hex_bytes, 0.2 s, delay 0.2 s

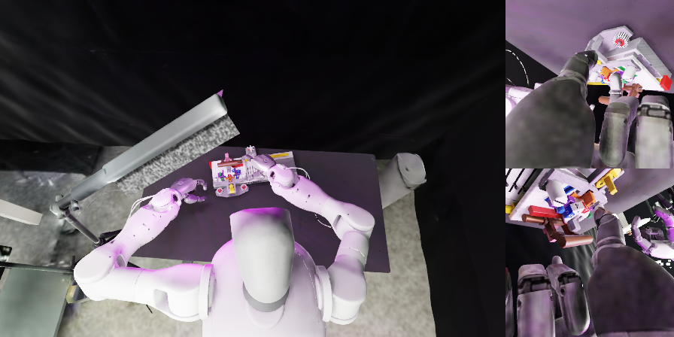R -34 1164 509, -54 84 11, 15 22 -96, 78, tips -55 -53 200, -54 -146 200, -26 -79 97, -5 -80 91, 14 -85 82. L -227 1179 398, 48 88 -1, -4 4 100, 32, tips -43 82 193, -43 123 194, -22 83 95, -3 85 90, 15 90 78. Camera 1301, -1 91 40, 100 1 0

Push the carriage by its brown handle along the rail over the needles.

done
